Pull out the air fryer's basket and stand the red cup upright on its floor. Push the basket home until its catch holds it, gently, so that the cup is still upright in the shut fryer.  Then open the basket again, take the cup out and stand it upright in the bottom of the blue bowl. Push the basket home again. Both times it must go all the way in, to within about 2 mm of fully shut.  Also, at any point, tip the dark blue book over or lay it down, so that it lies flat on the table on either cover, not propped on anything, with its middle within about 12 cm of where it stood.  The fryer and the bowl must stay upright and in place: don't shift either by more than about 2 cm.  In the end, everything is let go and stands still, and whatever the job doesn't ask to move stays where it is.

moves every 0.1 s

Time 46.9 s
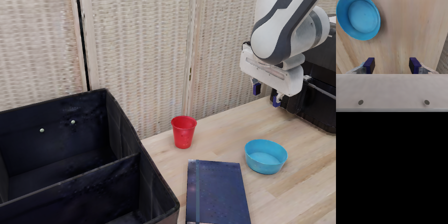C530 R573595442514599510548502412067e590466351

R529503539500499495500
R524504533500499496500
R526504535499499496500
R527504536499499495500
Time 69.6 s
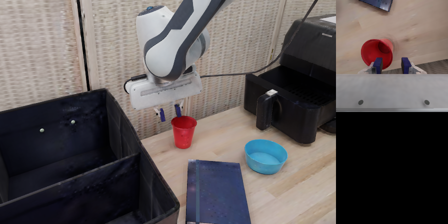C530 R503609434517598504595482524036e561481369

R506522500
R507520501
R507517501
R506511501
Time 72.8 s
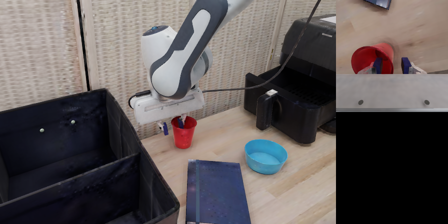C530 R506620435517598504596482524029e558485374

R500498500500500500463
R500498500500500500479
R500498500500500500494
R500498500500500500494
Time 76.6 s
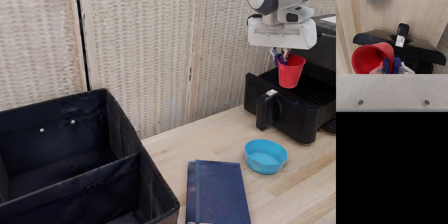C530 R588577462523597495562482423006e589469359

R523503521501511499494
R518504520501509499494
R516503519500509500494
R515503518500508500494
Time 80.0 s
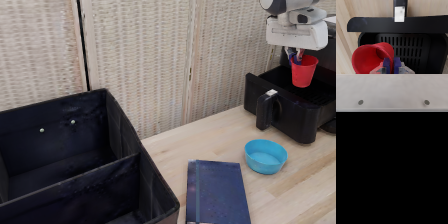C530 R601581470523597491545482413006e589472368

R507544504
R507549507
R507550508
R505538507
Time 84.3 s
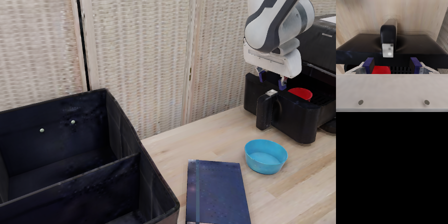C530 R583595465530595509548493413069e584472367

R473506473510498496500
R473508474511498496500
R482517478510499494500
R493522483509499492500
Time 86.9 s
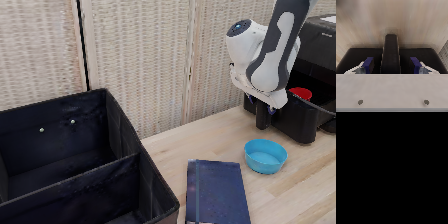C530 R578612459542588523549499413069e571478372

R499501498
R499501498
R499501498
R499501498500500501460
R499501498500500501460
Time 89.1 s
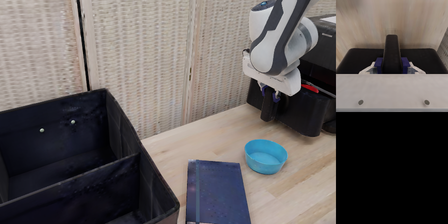C530 R585604462528595516551499414033e580474370

R524489514
R523491514
R521493515
R519494516
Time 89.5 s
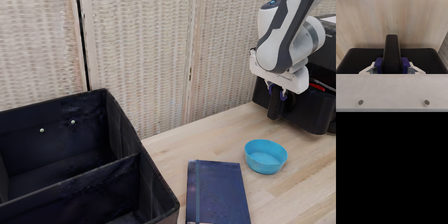C530 R591604464528595516552499414033e581475371

R519494516
R519495516
R519495515
R518496515
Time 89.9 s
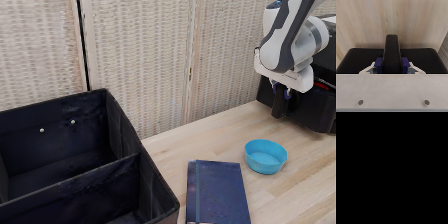C530 R595604467528595516552500414033e582476373

R518496514500499500505
R517496514
R518497514
R518497514
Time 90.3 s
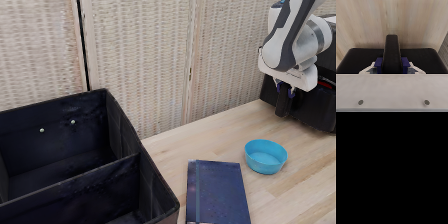C530 R599604469527595516552500414033e583477375

R518497514
R518498514
R519498513
R519498513
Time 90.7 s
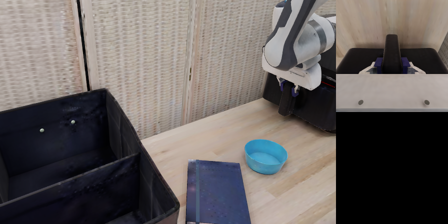C530 R602604471527595516552500414033e583477376

R500500500
R500500500500500500500
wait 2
R501499500
R502499501
R505498502
R507498504
R510498505
R513498507
R516498508500501499500
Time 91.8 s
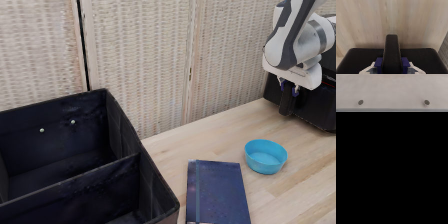C530 R603604472527595516552500414033e584477376

R519499510
R520499511
R521499511
R520499511500501499500
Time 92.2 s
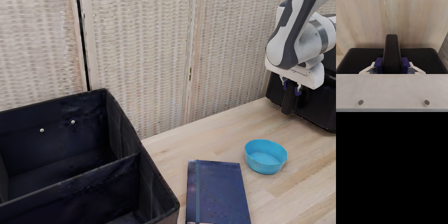C530 R605604473527595516551500414033e584478377

R520499510
R517499509
R500500500
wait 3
R501499501
R502499502
R504499503
R506498504
R508498505
R511498506
R513498508
R516499509
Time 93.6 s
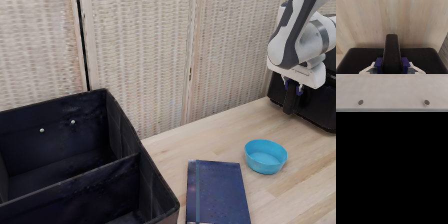C530 R607604474528595516550500413033e584478378

R518499510
R519499510
R517499509
R500500500
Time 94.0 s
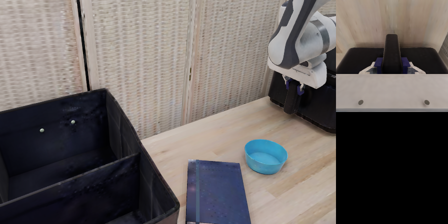C530 R608604475528595516550500413033e584479378

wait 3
R501500501
R502499501
R504499502
R506498503
R508499504
R511499505
R513499507
R515499508
R515499508
R515499507
R513499507
R512499506
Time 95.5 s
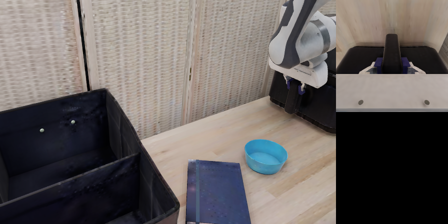C530 R609604475528595516550500413033e585479379

R511499505
R511499505
R511499505
R511499505
R511499505
R510499505
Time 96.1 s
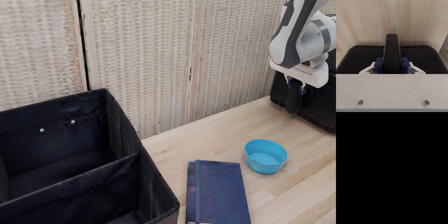C530 R610604475528595516550500413033e585479379

R509499505
R507499504
R507499504
R507499504
R506499504
R506499504
R506499504
R506499504
R506499504
R506499504
R506499504
R506499504500500500490
R506499504
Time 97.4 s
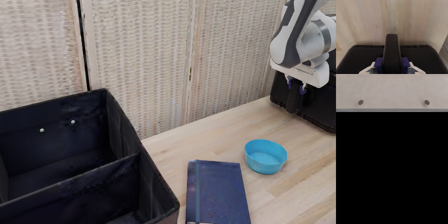C530 R610604476528595516550500413033e585479379

R506499504
R506499504
R506499504
R512501505
R516503506
R517503506
R521503508
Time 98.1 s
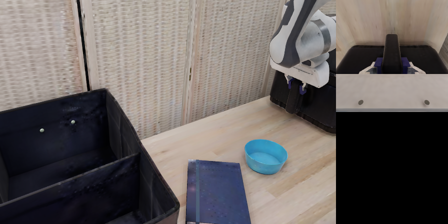C530 R610604476527595516550500413033e585479379

R524504509
R527504510
R529504511
R532504512
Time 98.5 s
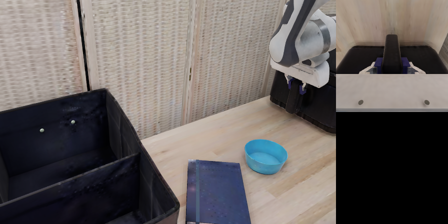C530 R610604476526595515550500413033e586479379

R535504513
R536505513
R531505512
R531504511502500497490
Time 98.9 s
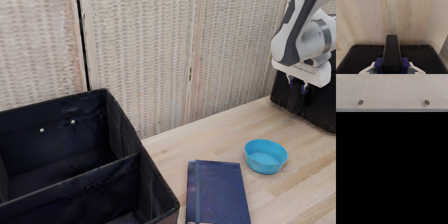C530 R611604476526595515550500413033e586479380

R531504511502500497490
R531504511502500497490
R531504511502500497490
R531504511502500497490
R531504511502500497490
R531504511502500497490
R531504511502500497490
R531504511502500497490
R531504511502500497490
R531504511502500497490
R531504511502500497490
R500500500500500500490
hold
R496500498
R496500498
R494499497
R492499496
R493500496500500499514
R494500496501500499512
R494500497501500498508
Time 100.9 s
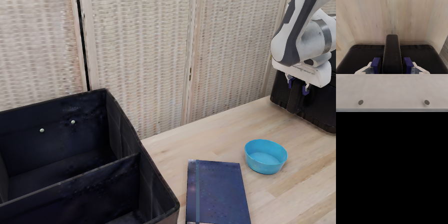C530 R612605476526595515550500413044e586479380

R494500497
R494500498
R493500498502500497500
R493499498502500498500
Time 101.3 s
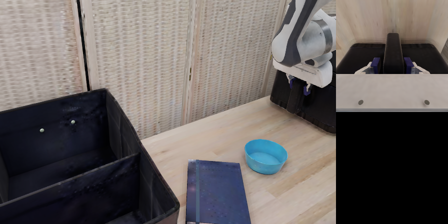C530 R613605476527595515550499413044e586480380

R491499498
R490499498
R490499498
R490500497
R490500497
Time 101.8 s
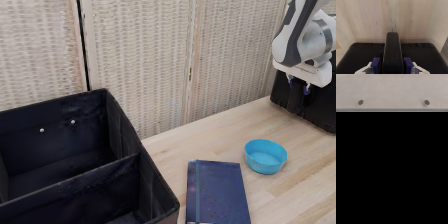C530 R612604477527595515550499413044e586480380

R491500497
R494500496
R495500496
R495500496
R495500496
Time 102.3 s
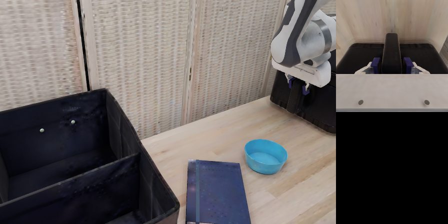C530 R612604477528595515550500413044e586480380

R494500496
R495500496
R496501495
R498501495
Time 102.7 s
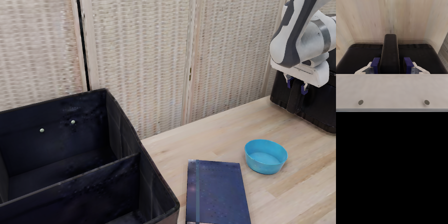C530 R611604477528595516550500413044e585480380

R499501495
R499500495
R498500495
R498500495
R498500496
R498499496
R498499496
R498499496
R498499496
R498499496
R499499497
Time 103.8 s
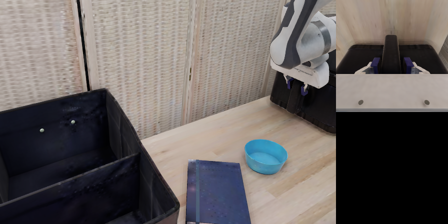C530 R611605476528595516550500413044e585480380

R499498497
R500498498
R500497499
R500497499
R499497499
R499497499500500500460
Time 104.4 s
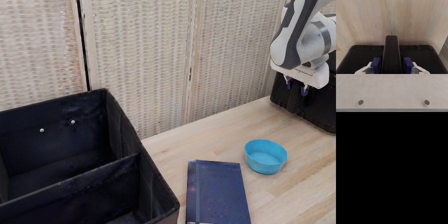C530 R611605476528595516550500413038e585480380

R499497499500500500460
R499497499500500500468
R499497499500500500467
R499497499500500500467
R496497497
R492496495
R492496495
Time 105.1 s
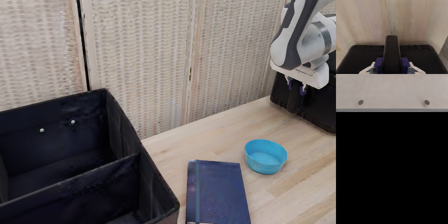C530 R611605476529594516550500413033e585480380

R492496495
R492496495
R492496495
R492496495
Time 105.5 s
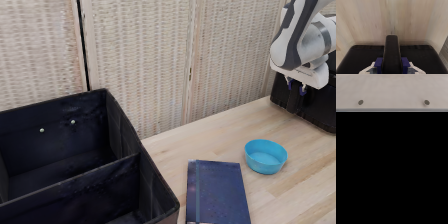C530 R610605476529594517550500413033e585480380

R493496495
R493496495
R493496495
R494496496
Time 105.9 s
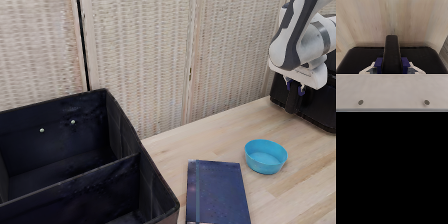C530 R609605475529594517550500413033e584479379

R498496498
R499496497
R498496495
R497496493
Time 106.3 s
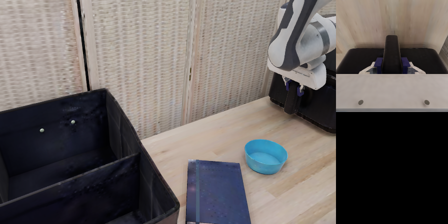C530 R608605474529594516550500413033e584479379

R496496492
R496496493
R496496494
R497496495
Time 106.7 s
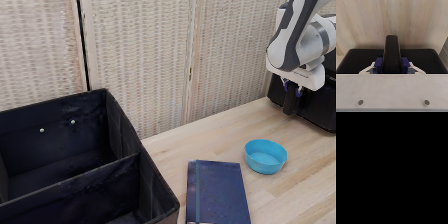C530 R606605472529594516550500413033e584478377

R497496496
R497495496
R497495496
R494495495
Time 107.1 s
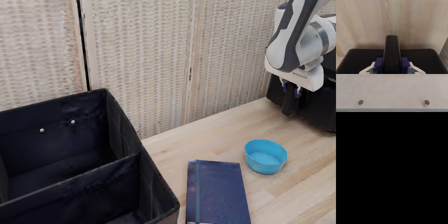C530 R604605471529594516550500413033e583478377

R491495495
R488495494
R487494494
R485494493
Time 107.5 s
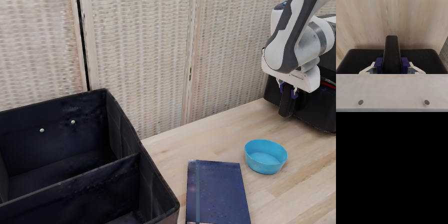C530 R601605469529594516550500413033e582477375

R484494493
R482494491500500499490
R480493490
R478493489
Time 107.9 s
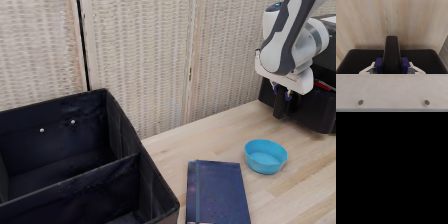C530 R595606467529594516550500413033e581476374

R478492489
R479491490
R480491490
R481492491
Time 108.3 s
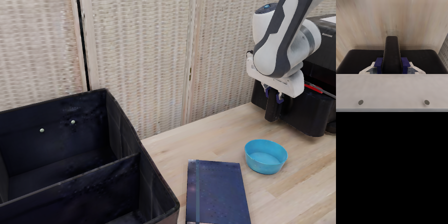C530 R586606462529594516550500413033e579475371

R482493491
R484498493502500497490
R487501494504500494490
R490503497504500493490
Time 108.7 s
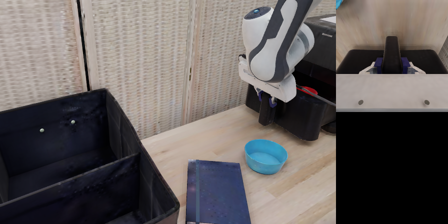C530 R580608458532593518550500413033e577475369

R495504501504500493490
R500504507504500494490
R503504511504500494490
R505504513504499494490
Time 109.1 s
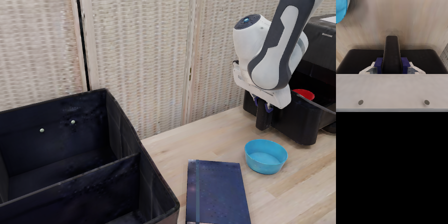C530 R577610455537591521550500413033e573476369

R504504514503499494490
R504505514503500494490e476511505
R504503515503500495490e476511504
R505501515502500496490
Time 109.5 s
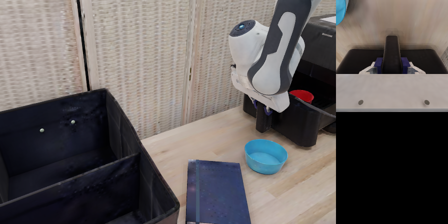C530 R577612454540589523550500413033e570477369

R505499516
R505497516
R505496516
R505496516
R505496516
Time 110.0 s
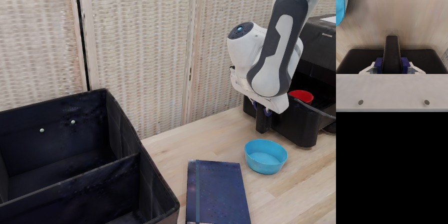C530 R577613454541588523550500414033e568477369

R505496516
R505497516
R505498514
R504499511
